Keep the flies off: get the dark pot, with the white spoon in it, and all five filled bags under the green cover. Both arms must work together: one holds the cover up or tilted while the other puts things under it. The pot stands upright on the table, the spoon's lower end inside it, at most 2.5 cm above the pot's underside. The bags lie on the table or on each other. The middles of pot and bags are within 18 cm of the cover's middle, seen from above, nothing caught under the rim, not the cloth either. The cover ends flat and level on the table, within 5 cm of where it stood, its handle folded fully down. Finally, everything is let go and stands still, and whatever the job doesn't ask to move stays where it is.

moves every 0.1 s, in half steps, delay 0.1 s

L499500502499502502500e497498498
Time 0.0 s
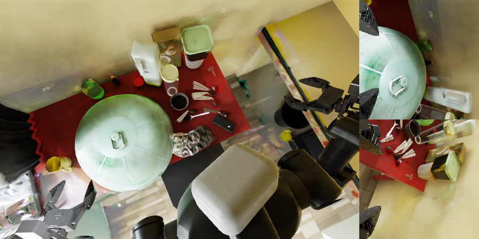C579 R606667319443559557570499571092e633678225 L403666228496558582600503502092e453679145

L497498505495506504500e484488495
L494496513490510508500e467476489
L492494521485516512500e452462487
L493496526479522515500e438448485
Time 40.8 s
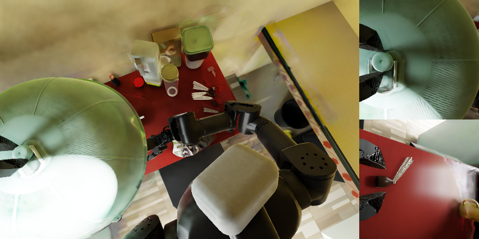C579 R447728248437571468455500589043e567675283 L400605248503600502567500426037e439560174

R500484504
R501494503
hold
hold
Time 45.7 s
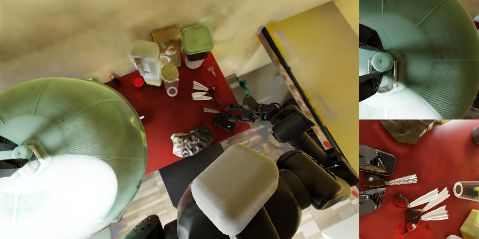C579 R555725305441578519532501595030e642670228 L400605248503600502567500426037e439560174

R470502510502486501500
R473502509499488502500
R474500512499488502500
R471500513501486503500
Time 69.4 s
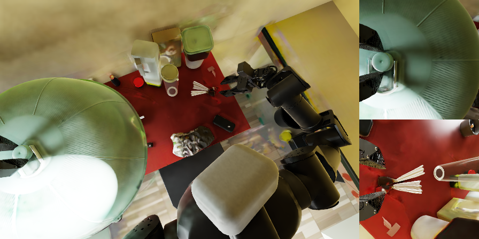C579 R547712334439579511518500598043e636667264 L400605248503600502567500426037e439560174

R506524518499476497500
R506524518499476497500
R503524518499474497500
R505522519499476497500
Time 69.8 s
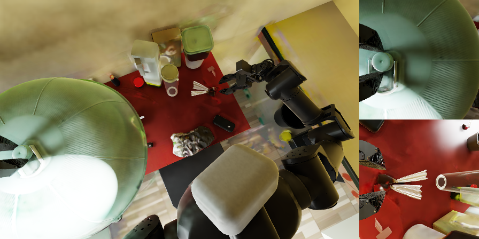C579 R547716337438579499499500600040e635663269 L400605248503600502567500426037e439560174

R502520520500476500500
R502522520500472500500
R502522520500476500500
R501522522500476500500
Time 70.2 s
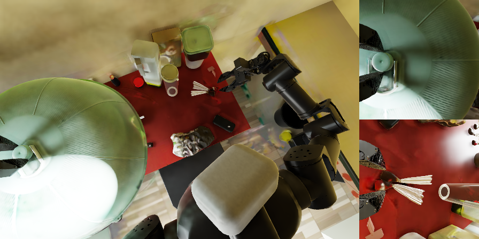C579 R547721340440579488480500598040e631663276 L400605248503600502567500426037e439560174

R502522520500474500500
R500520519498476499500
R497522512498488499500
R494526506
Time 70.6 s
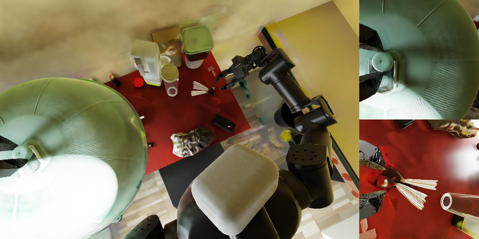C579 R547725343443579477463500593040e623664282 L400605248503600502567500426037e439560174

R494530499
R494530499
R497522498
R497522498
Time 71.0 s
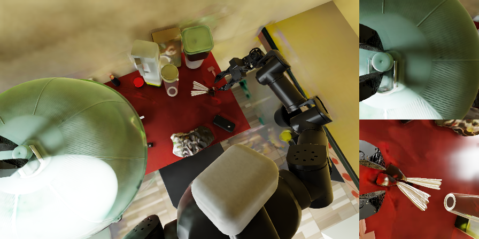C579 R546730343443579477463501593040e620666282 L400605248503600502567500426037e439560174

R497526498
R495532497
R495532497
R495524497
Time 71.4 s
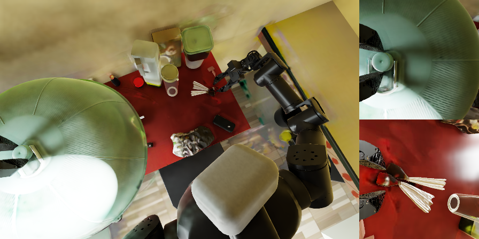C579 R545735343443579477463501593040e619667282 L400605248503600502567500426037e439560174

R498510499501500498460
R500502500503500499460
R500500500500500500469
R501500498500500500480
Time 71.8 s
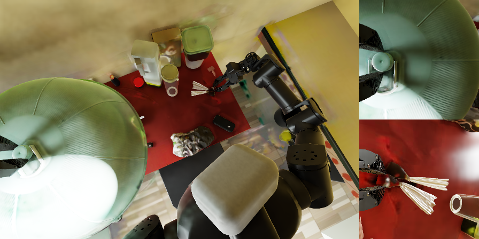C579 R545737343443579477463500593020e618668282 L400605248503600502567500426037e439560174

R500500500500500500481
R500500500500500500481
R505490503
R510478504
R510470506
R509470505
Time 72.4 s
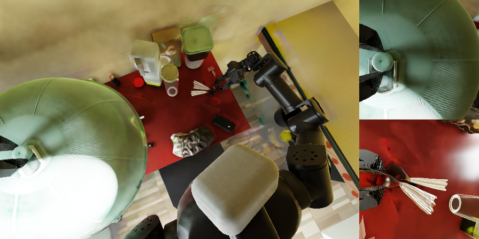C579 R546735343443579477463500593020e619667282 L400605248503600502567500426037e439560174

R507472504
R507470504
R509470505
R509468505
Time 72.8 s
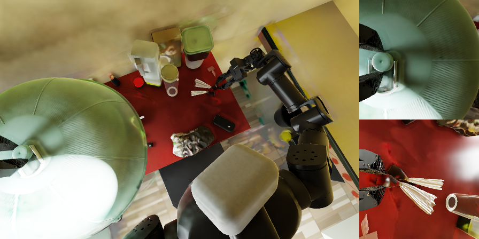C579 R548729344443579477463500593020e621665282 L400605248503600502567500426037e439560174

R509468505
R509470505
R504482505
R501492503e507488504
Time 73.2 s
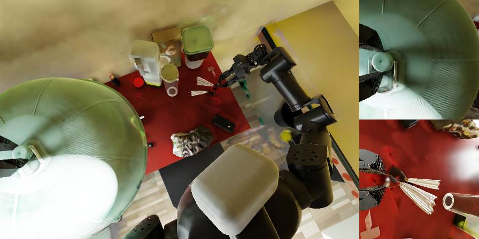C579 R550724345443579477463500593020e623663282 L400605248503600502567500426037e439560174

Re505490503
hold
hold
hold
